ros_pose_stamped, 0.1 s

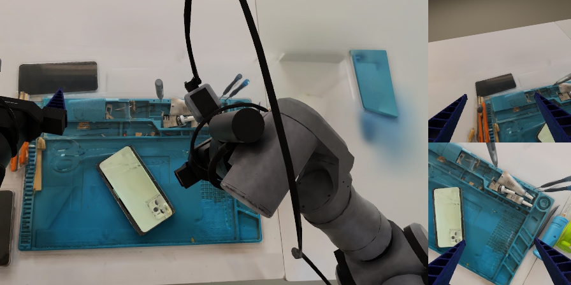R 360 -73 148, 33 20 -92, 52 -85 0, 103. L 442 223 220, 81 -12 -57, -16 -99 -3, 103. Camera 166 -2 861, 28 -10 -96, -2 -100 10
right_pose: {position: {x: 0.3602, y: -0.0727, z: 0.1478}, orientation: {x: -0.944, y: -0.267, z: -0.187, w: 0.051}}
right_gripper: {position: 0.1034}
left_pose: {position: {x: 0.4422, y: 0.2232, z: 0.2198}, orientation: {x: 0.882, y: -0.081, z: 0.463, w: 0.023}}
left_gripper: {position: 0.1034}

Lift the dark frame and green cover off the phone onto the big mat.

right_pose: {position: {x: 0.3446, y: -0.0441, z: 0.1328}, orientation: {x: -0.944, y: -0.280, z: -0.168, w: 0.049}}
